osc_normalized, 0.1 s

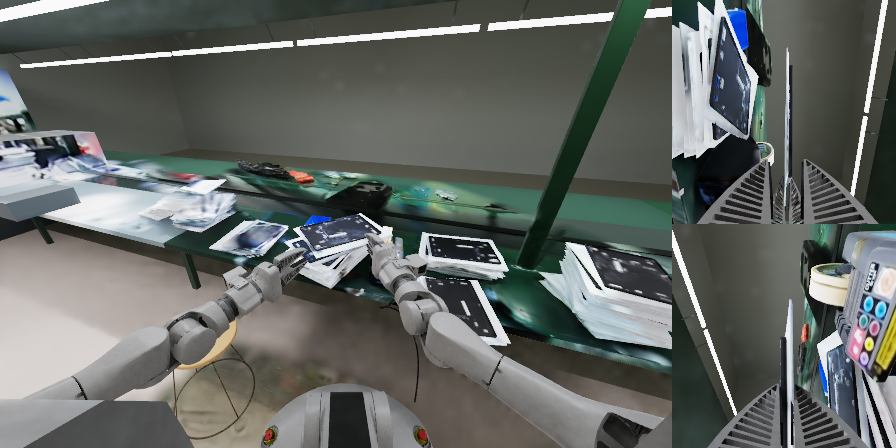R 461 -79 203, 97 25 0, 0 0 -100, 8. L 360 127 200, 82 -57 0, 0 0 100, 28. Base. Camera -243 25 614, 89 0 -45, 0 -100 -1

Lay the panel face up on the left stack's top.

[0.011, 0.012, -0.005, 0.000, 0.000, 0.000, 1.00, 0.000, 0.000, 0.000, 0.000, 0.000, 0.000, 0.51, 0.000, 0.000, 0.000]
